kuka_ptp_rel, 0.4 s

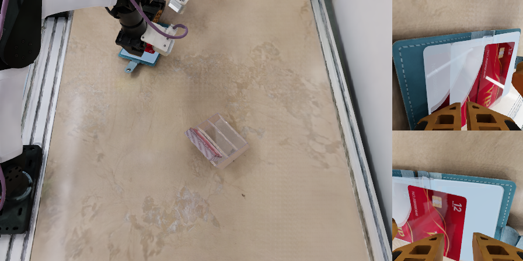R joints 53 124 94 -49 -7 73, 256 73 37, 2 21 -98, -33 -92 -21, 22. L joints -7 112 60 -47 43 13, 272 158 22, -20 -66 -72, -21 -69 69, 0. Camera 382 -537 753, 2 44 -90, 100 -3 1

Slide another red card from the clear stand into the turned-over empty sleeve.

R: PTP_REL {A1 0.02, A2 0.11, A3 0.28, A4 -0.21, A5 0.00, A6 0.03}
R: GRIP(21.0)
L: PTP_REL {A1 -0.10, A2 -0.01, A3 -0.01, A4 0.09, A5 0.02, A6 -0.13}
